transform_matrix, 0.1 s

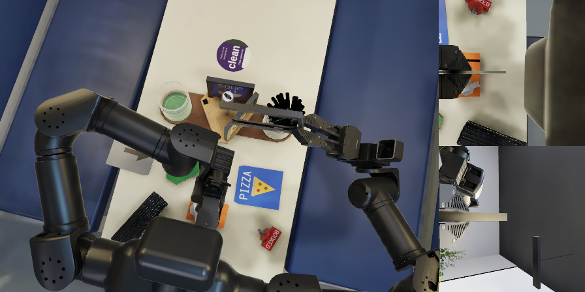R 393 -196 427, 0 87 50, 100 1 -1, 14. L 156 -29 211, -35 0 -94, 2 100 0, 4. Camera 166 -68 1259, 17 4 -98, 22 -98 -1
right matrix: 0.008 1.000 -0.003 0.393 -0.495 0.007 0.869 -0.196 0.869 -0.005 0.495 0.427; gripper: 0.014
left matrix: -0.936 0.017 -0.351 0.156 0.018 1.000 0.002 -0.029 0.351 -0.005 -0.936 0.211; gripper: 0.004

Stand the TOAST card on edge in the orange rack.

right matrix: 0.008 1.000 -0.004 0.393 -0.495 0.008 0.869 -0.196 0.869 -0.005 0.495 0.427; gripper: 0.000
left matrix: -0.936 0.020 -0.350 0.155 0.019 1.000 0.006 -0.028 0.350 -0.001 -0.937 0.198; gripper: 0.000
